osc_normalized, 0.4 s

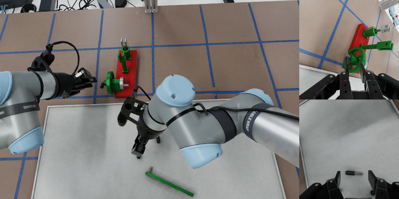R 337 54 93, -13 34 -93, 92 -31 -24, 60. L 542 215 138, 47 -45 -76, 31 -73 62, 26. Camera 176 -4 792, 41 2 -91, -2 -100 -4

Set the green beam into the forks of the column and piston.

[-0.382, -0.316, -0.047, -0.345, -0.092, -0.069, -0.38, 0.000, 0.000, 0.000, 0.000, 0.000, 0.000, 0.42]
